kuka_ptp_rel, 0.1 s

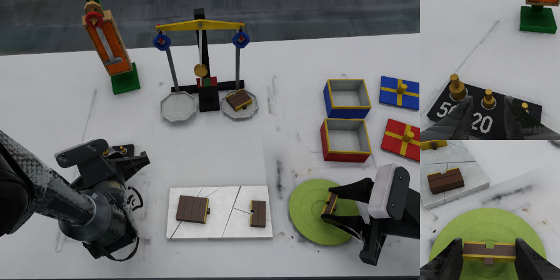R joints -28 97 -7 -93 -56 4, 187 -192 48, 39 71 -58, 87 -49 -1, 45. L joints -45 112 -23 -70 -62 0, 312 244 50, 82 36 -46, 40 -92 0, 27. Camera 17 -2 569, 52 5 -85, -2 -100 -7

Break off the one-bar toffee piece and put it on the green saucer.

R: PTP_REL {A1 0.50, A2 2.72, A3 -0.12, A4 1.60, A5 -0.03, A6 -3.38}
R: GRIP(35.0)
L: PTP_REL {A1 2.82, A2 1.49, A3 -0.96, A4 2.91, A5 -0.08, A6 -0.51}
L: GRIP(26.0)
